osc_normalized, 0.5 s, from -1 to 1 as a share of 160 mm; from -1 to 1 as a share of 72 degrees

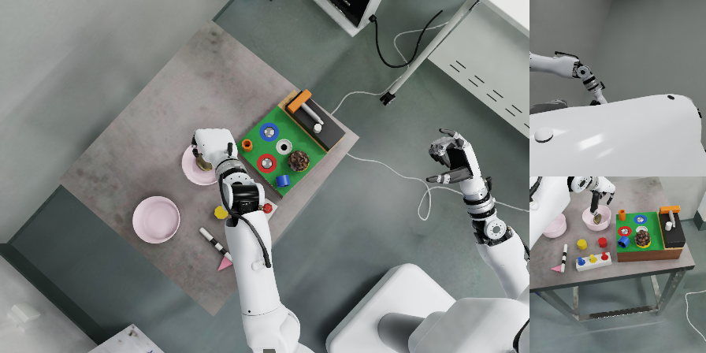R 317 -261 170, 58 59 57, 57 -79 23, 95, tips -40 94 192, -37 203 200, -50 121 152, -70 125 143, -91 131 136. L 655 91 108, 3 9 -100, 85 -53 -2, 63, tips 20 81 202, 21 177 214, 33 118 159, 55 122 155, 77 127 151. Camera 441 145 1001, 12 -11 -99, -69 -73 0

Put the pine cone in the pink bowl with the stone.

[0.000, 0.000, 0.000, 0.000, 0.000, 0.000, -1.00, 0.000, 0.000, 0.000, 0.000, 0.000, 0.000, 0.000, 0.000, 0.000, 0.000, 0.000, 0.000, 0.000, 0.000, 0.000, -0.579, -0.581, 0.166, -0.294, 0.206, -0.063, -0.52, -0.001, -0.015, -0.002, -0.002, 0.015, -0.002, 0.000, 0.000, 0.000, 0.000, 0.000, 0.000, 0.000, 0.000, 0.000]
